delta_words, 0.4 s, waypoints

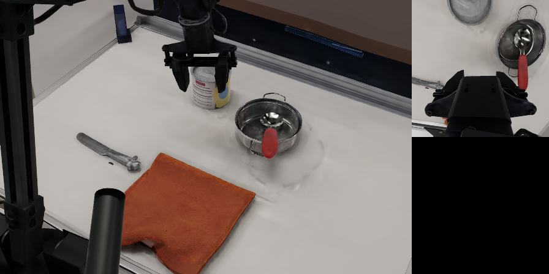R -4 439 593, 11 99 -5, 97 -12 -19, 45. Camera 547, 0 67 74, 100 0 0

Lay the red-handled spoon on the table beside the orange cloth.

R right 89 down 27 near 59 tipaway 1 ccw 3 tipleft 7 close 1
